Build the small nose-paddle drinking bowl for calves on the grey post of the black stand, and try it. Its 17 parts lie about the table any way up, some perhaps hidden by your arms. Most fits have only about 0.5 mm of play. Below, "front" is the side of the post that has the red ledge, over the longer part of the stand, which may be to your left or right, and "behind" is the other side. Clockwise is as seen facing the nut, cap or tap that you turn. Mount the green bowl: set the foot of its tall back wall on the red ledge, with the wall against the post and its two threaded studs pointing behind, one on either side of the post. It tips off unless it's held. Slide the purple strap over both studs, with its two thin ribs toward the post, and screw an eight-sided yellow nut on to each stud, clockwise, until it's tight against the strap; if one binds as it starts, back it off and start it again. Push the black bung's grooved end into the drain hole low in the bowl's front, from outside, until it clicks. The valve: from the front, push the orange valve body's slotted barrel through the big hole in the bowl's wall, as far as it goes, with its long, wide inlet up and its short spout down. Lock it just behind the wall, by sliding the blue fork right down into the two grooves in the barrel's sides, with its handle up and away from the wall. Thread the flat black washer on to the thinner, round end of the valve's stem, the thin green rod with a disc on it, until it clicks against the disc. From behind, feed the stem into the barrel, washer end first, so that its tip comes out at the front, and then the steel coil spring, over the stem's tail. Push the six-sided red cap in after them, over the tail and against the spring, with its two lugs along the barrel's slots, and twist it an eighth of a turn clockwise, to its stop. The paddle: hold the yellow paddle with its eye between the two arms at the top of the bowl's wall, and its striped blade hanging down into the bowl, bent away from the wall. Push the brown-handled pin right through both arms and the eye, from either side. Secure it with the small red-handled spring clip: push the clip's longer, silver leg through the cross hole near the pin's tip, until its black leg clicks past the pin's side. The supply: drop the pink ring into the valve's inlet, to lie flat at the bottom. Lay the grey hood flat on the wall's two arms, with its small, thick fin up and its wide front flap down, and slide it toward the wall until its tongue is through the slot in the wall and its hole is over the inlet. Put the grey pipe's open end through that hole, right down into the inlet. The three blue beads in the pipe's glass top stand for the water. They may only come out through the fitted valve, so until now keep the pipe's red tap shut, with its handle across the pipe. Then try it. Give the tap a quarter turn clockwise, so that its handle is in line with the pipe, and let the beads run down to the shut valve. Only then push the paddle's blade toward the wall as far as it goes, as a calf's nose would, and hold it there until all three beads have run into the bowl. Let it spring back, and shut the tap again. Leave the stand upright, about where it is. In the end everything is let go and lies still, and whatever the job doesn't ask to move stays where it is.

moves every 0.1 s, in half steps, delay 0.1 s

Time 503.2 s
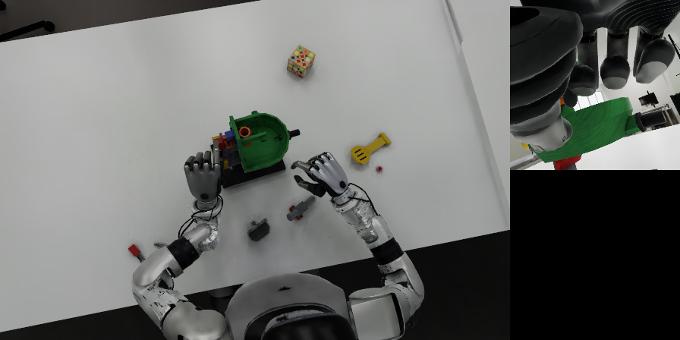C576 R530685299420555525527570433020e586683237 L486670309521515597492402517030e454674240

R556514528497510473506
R565516532495510469506
R556510528497510473500
R558510529497510473505
R565512532498512467505
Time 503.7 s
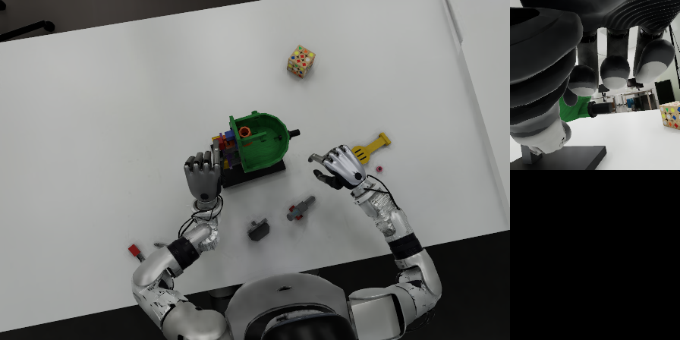C576 R541690303435572525538559429025e591677238 L486670309521515597492402517030e454674240

R558508529499510473500
R560510529499510471500
R569514535498510465500
R560508529499510469500
R562512529497510469506
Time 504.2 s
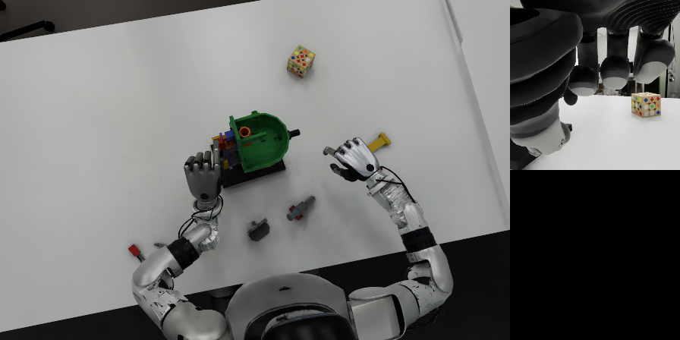C576 R552693309454585526547548426026e594672241 L486670309521515597492402517030e454674240

R568518531496510465506
R560512527497510471500
R562516526495510469500
R572516531497512463500
R562510527499510469500
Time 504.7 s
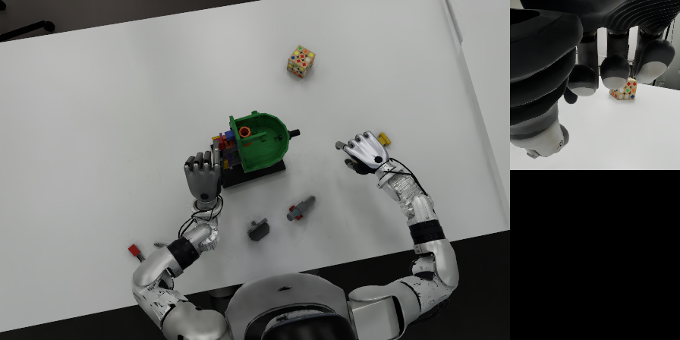C576 R562698313475594524553535422030e595668244 L486670309521515597492402517030e454674240

R564514526498510467500
R574514530497512463500
R562508526497510469500
R563512522497510471500
R561510523497510471500
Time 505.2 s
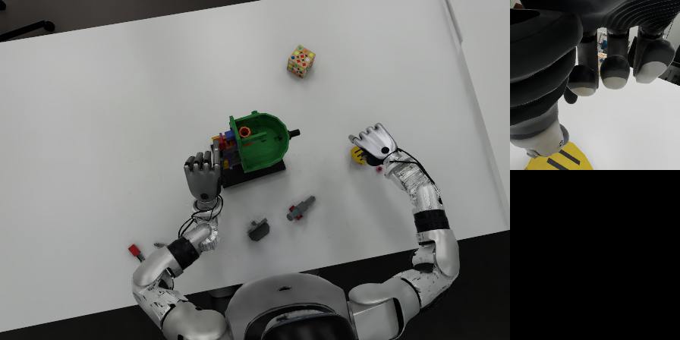C576 R573702318498597522556520419030e594665249 L486670309521515597492402517030e454674240

R564508526499510469500
R548506517500508480500
R540504513499508484500
R536500515501508486500
R538498515501508486500
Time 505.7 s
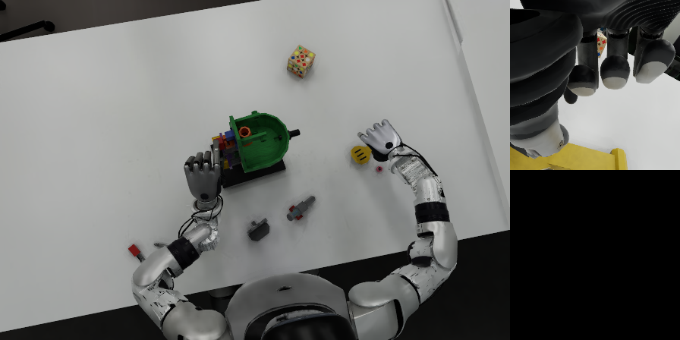C576 R581705322515597520556508417030e592664253 L486670309521515597492402517030e454674240

R534498512500506488500
R530498512500506488500
R528498511502506490500
R528496511502506490500
R528494511502506490500
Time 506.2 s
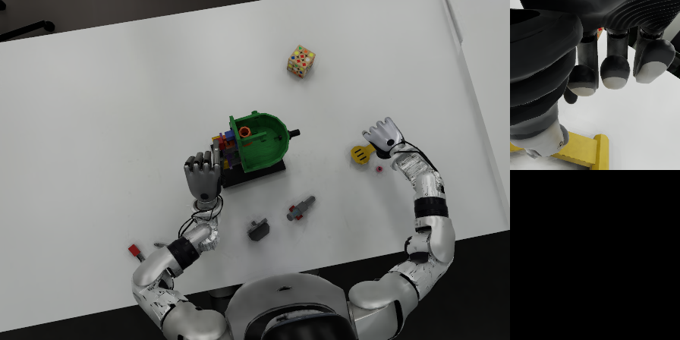C576 R586707323523596518555502416030e591663255 L486670309521515597492402517030e454674240

R525494509501506492500
R519492506503506496500
R515490507
R513488506
R513488506
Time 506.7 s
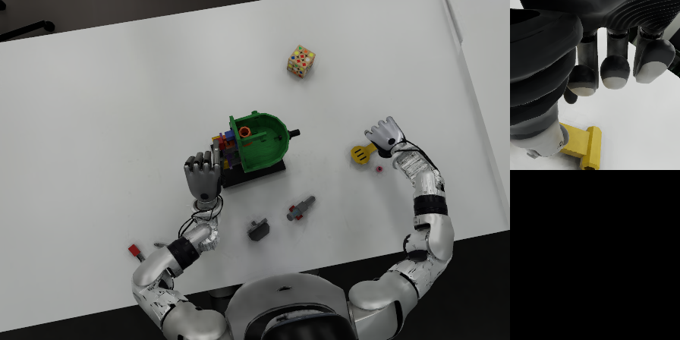C576 R587707324527595517554500416030e591663256 L486670309521515597492402517030e454674240

R513488506
R511490506
R508490503
R504494503
R502496500
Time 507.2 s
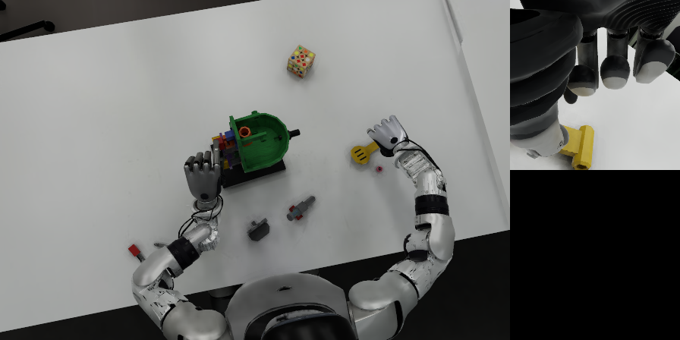C576 R589706325527595518553501415030e590663256 L486670309521515597492402517030e454674240

hold
hold
R502518502
R505534505
R509540504
R510538500
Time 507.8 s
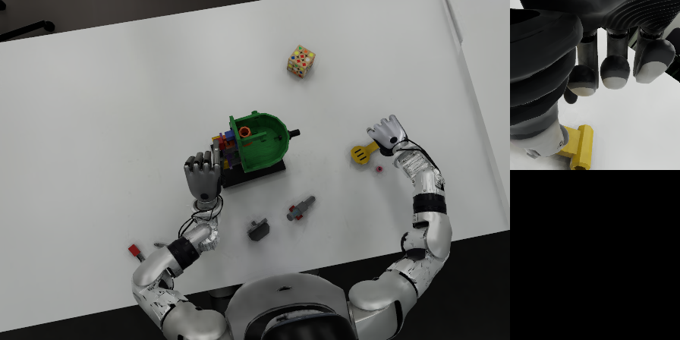C576 R589708326526595519552503415030e589664258 L486670309521515597492402517030e454674240

R508532499
R506528501
R504522499498498498493
R502516498496498497493
R498510498
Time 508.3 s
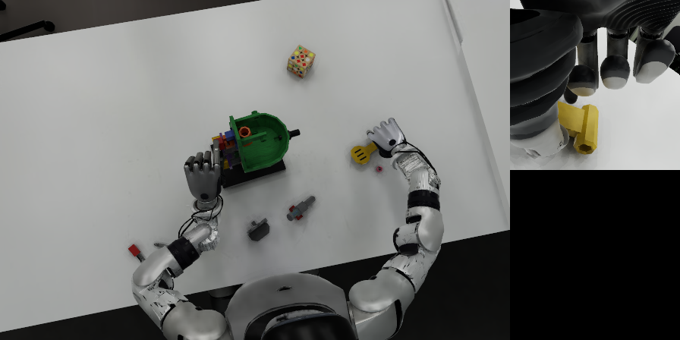C576 R591714326527594519552502414029e586665260 L486670309521515597492402517030e454674240

R496508497
R497508495
R496508497
R496508497
R499506496
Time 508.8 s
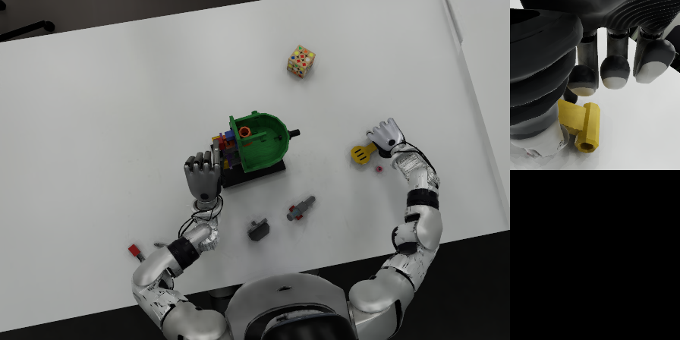C576 R591714326527594518552502415028e586665261 L486670309521515597492402517030e454674240

R498504498
R496502497
R498504498
hold
R500502498500500500483
